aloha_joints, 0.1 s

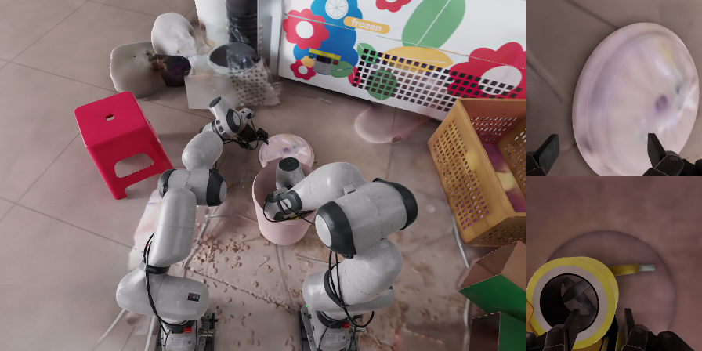R joints 0 1 19 -153 -6 152 119, 381 -135 95, -4 -6 -100, -99 10 3, 49. L joints -9 66 -6 -54 -34 120 8, 760 -32 74, -3 -56 -83, -5 -83 56, 89. Camera -186 2 1274, 54 -3 -84, -3 -100 2
[-0.162, 1.149, -0.096, -0.937, -0.587, 2.093, 0.146, 1.00, 0.008, 0.022, 0.324, -2.679, -0.106, 2.645, 2.083, 0.55]

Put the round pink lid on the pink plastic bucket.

[-0.162, 1.149, -0.096, -0.937, -0.587, 2.093, 0.146, 1.00, 0.025, -0.152, 0.325, -2.660, 0.017, 2.455, 1.987, 0.54]
